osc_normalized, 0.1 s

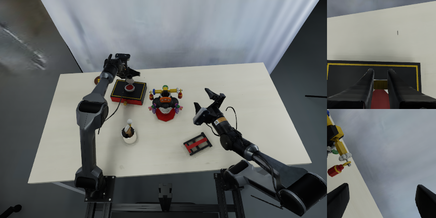R 293 -179 274, 94 31 -13, 27 -48 84, 76. L 567 171 141, 51 -14 -85, -21 -98 4, 14. Camera -161 4 934, 53 -2 -85, -5 -100 -1

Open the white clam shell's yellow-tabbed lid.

[0.000, 0.000, 0.000, 0.000, 0.000, 0.000, -0.53, 0.003, 0.003, -0.012, 0.004, -0.004, -0.005, 1.00]
